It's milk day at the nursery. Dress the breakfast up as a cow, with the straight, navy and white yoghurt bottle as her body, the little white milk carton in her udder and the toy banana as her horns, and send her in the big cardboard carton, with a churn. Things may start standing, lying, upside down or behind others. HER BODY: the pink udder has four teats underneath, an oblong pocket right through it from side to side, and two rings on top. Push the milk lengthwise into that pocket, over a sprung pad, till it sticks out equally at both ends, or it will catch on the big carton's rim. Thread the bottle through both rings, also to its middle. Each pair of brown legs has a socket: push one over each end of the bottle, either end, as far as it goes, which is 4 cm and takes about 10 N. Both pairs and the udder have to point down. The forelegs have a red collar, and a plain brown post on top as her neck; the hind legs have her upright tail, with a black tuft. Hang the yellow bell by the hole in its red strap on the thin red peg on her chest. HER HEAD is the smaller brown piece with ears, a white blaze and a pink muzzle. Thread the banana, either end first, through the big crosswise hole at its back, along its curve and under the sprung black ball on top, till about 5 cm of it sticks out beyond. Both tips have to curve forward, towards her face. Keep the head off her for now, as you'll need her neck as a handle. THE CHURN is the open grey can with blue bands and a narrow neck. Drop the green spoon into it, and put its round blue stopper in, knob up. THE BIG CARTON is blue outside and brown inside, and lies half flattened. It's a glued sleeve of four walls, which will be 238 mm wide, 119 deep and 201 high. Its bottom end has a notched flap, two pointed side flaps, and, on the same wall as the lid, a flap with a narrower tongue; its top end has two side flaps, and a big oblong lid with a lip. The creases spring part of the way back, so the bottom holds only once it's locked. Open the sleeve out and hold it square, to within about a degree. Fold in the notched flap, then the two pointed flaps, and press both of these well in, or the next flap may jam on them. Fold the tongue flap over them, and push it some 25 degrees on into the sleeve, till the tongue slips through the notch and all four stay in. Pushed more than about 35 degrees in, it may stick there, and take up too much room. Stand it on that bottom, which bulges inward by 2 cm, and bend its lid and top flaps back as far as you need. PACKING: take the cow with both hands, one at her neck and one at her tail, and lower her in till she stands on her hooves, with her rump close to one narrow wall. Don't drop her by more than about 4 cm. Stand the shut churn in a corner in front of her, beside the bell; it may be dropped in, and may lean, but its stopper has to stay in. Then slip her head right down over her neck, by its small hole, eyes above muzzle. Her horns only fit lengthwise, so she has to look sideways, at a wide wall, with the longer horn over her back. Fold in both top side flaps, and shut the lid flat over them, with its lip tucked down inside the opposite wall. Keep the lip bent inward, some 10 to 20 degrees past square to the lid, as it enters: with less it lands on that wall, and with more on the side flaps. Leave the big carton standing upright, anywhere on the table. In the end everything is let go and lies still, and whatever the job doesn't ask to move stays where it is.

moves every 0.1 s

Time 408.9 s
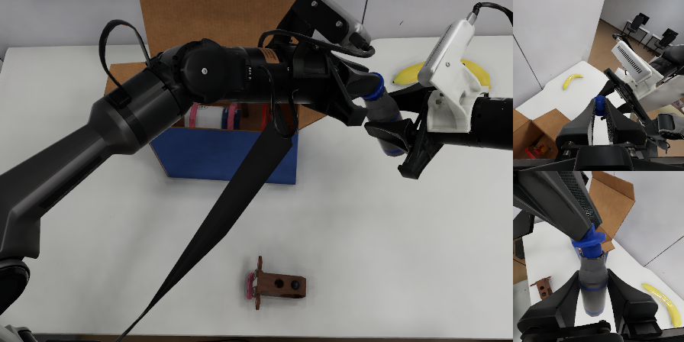C566 R531645336429555543551499586040 L530625338581550529549467419015

L501503499494504503500
L502504499492505504500
L502504498491506505500
L502505498492506506500
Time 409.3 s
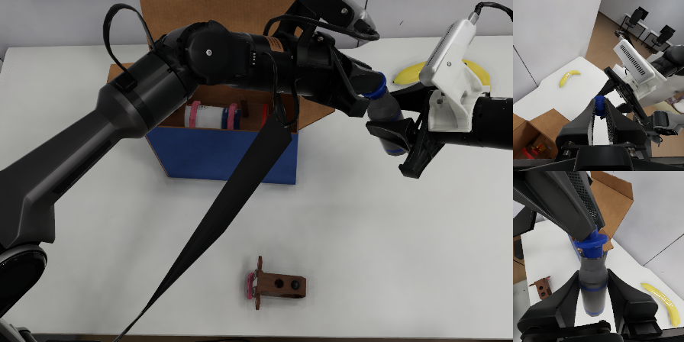C566 R532645336429555544552499585040 L531626339581554522547463420015

L502506497492505505500
L502507497493505505500
L502508497493504504500
R498499499 L503507496495503503500
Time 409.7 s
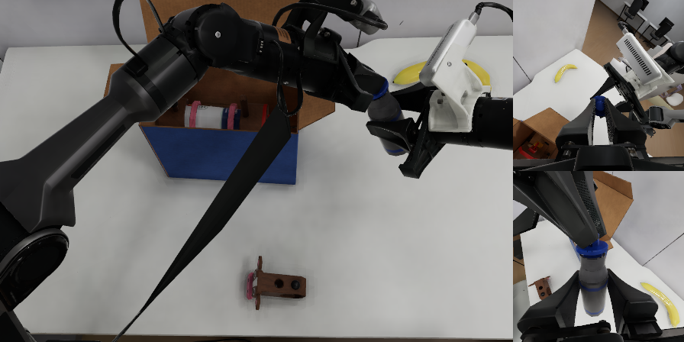C566 R532645336429555544552499585040 L532628338579559514545459421015

L501505497497502502500
L500501498
L499500498
L499500498
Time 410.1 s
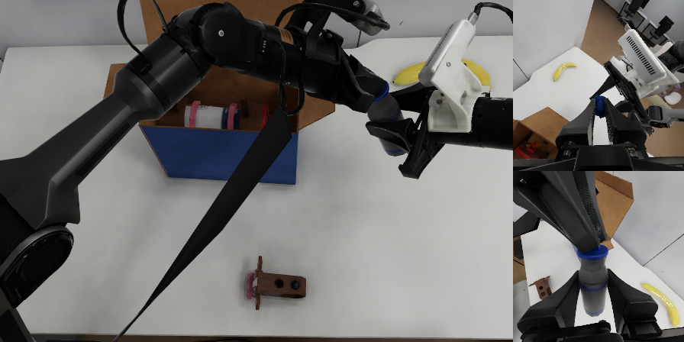C566 R532645336429555544552499585040 L533629338579560513545458421015

L499500498
L499500498
L499500498
L499500498
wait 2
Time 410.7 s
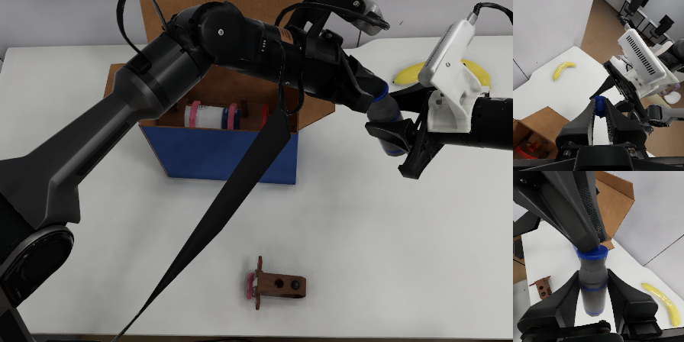C566 R532645336429555544552499586040 L532629338579560513544458421015

hold
hold
L500500500500500500514
L500500500500500500514
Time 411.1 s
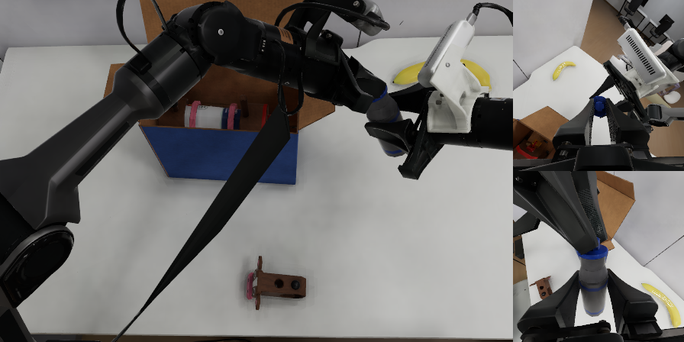C566 R531645336429555543551499586040 L532629338579560512544458421023

L500500500500500500509
hold
L492493500
L483487499
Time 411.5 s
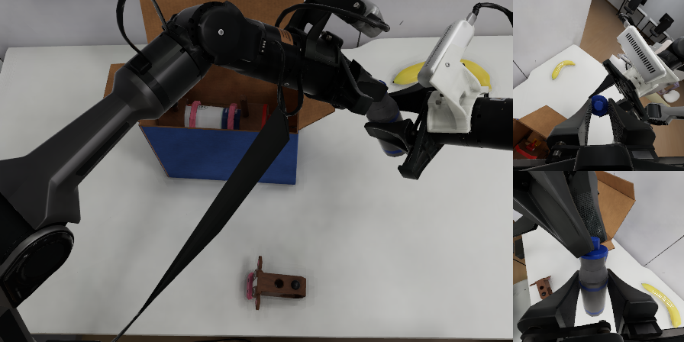C566 R531645336429555543551499586040 L532629337579561511544458420028

L472485499501499501517
L463485500502498502517
R498494507503503499490 L456493502504497504508
R494489513506505498490 L453501503505497506500
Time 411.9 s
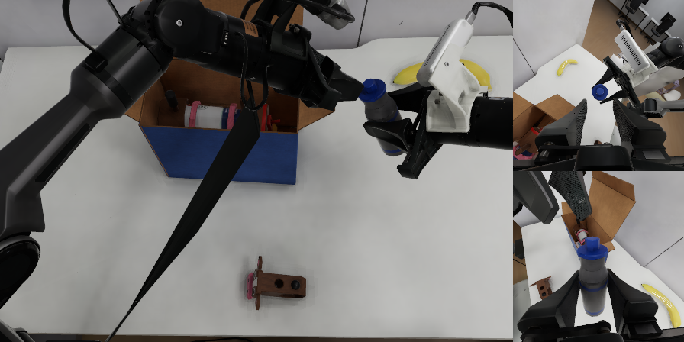C566 R530644336429555544551498586040 L521624336577562513546460421044

R493486517508507498490 L455506504506497507500
R494484519509509498490 L454507503506496507500
R494483520509510499490 L453507502507496507500
R494483519509510499490 L455505502507497506500
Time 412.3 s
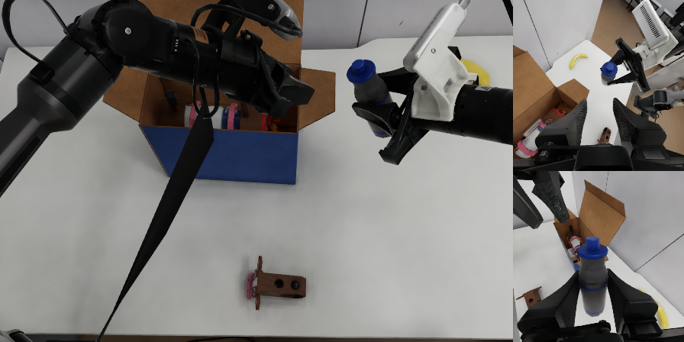C566 R527639341433551553557490581040 L507626337572567519551467421044

R493483519508511500490 L455505501507497506500
R493482518508511501490 L454505500507496506500
R493482517508511501490 L455506498507496506500
R493482517508511502490 L455506497507496506500
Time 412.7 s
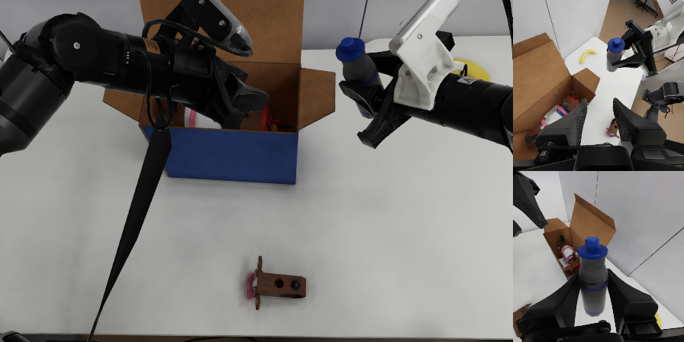C566 R523634346438546563565486574040 L493627336568569525555475421044

R493481517508511502490 L454506496508495506500
R494482516508510502490 L456506496508495506500
R493483515507511503490 L456505495508495507500
R492486515507511504490 L455505495509494507500
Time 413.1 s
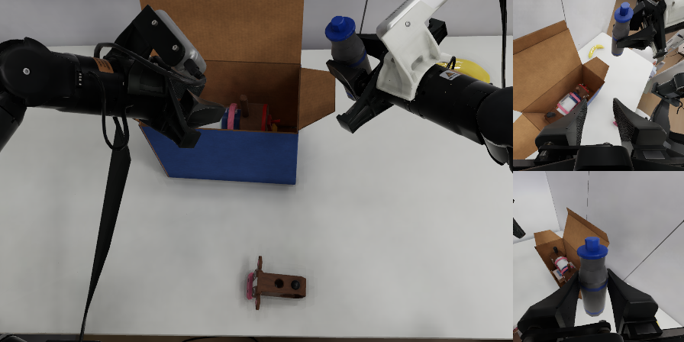C566 R520628349442539572573484567040 L480629333562571532560484422044

R493488514506511504490 L456505495509494506500
R489497511503508503490 L456506494509494506500
R484505508500506503490 L455505494510493507500
R482510505499504502490 L457505493510493507500
